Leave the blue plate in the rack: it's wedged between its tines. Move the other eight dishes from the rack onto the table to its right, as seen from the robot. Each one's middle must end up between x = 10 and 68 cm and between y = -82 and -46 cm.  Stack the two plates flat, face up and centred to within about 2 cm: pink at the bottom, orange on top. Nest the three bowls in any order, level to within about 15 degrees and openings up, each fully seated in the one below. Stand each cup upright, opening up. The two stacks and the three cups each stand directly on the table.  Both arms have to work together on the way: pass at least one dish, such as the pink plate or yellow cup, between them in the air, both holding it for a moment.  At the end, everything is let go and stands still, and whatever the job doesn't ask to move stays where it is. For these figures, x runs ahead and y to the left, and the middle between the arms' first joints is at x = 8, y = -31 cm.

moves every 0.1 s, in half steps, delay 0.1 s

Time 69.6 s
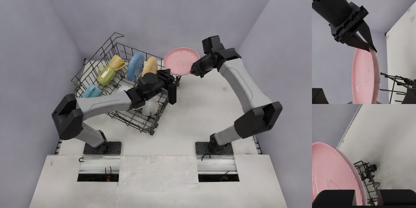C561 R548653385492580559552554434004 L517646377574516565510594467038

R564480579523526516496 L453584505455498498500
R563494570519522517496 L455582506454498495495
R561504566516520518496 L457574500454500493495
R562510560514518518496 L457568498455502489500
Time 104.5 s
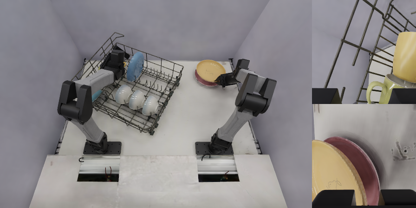C561 R598699404492583555517555418005 L421667407443535574561579509021

R501496502 L494522490489502504500
R500496502 L496518493491502502500
R500496502 L496518493491500502500
L497518493491502502500
L497518493491500502500
R501500504 L496518493491500502500
R503504507503502497496 L496518493491500502500
R503510507 L496518493491500502500
R501518506503502495496 L497516493491500502500
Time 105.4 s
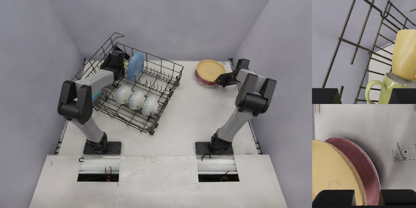C561 R598699404493583555517555418005 L421668407443536574561579508021

R498520508 L496518493491500502500
R497526505 L497516495493502503500
R496530501501502496496 L497516495494500501500
R492532498 L497516495494500501500
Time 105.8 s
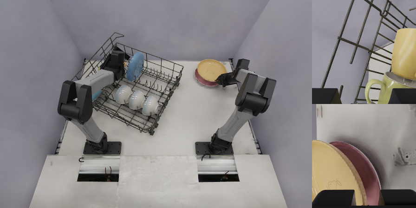C561 R599700405495583556518556419005 L420668407443536574561579508021

R492532498 L497516495494500501500
R490530500 L497516495494502501500
R491530502 L497516495494500501500
R490530500 L497514495494500501500
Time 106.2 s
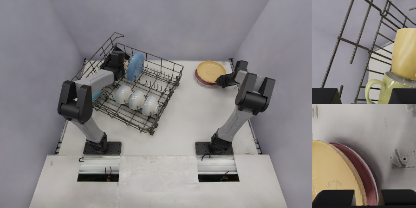C561 R600703405497583556518555419005 L420669407443536574561579508021

R490530500 L499514496494502501500
R490528500 L499514496
R490528500 L499512498
R490528500 L499512496
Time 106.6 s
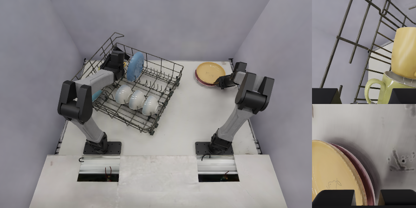C561 R600706405497583556518555419005 L420669406443537574561579507021

R490528500 L499512496
R488530497 L499512496
R489534495 L499512496
R487536493 L499512496
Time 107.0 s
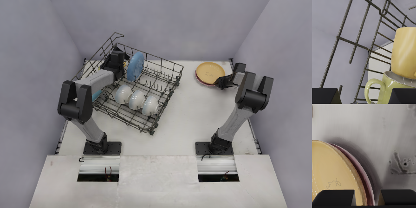C561 R600707406497582557518557420005 L420669406444537574561579507021

R488538491 L499510496
R486540489 L499506498
R487542487 L500504500
R500500500500500500496
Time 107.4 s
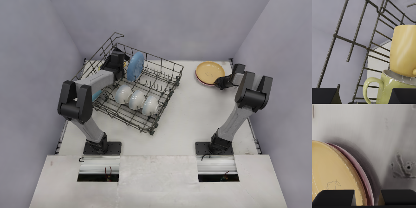C561 R600709407498580559519559421005 L420670406444538573561579505021

R500500500
hold
R496502499
R497504497
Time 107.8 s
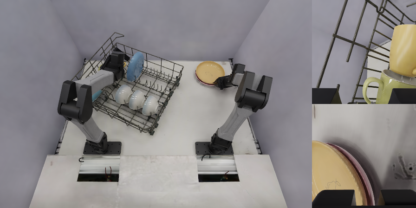C561 R600709408497580559519559421005 L420670406444538573561579505021

R497504497
R496504499
R494504499
R494504499
R497504497500500500515 L500500502
R497504497500500500515 L499500504
R497504497500500500514 L491508512502500500500
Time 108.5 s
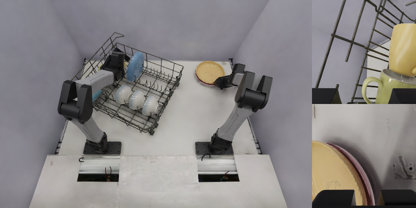C561 R600708408497580560519559422013 L420671406444539573560580505021

R494508492 L481514518504498499500
R495508488 L476518525
R495506488 L472518530507500497500
R496494481 L476512533507500497500
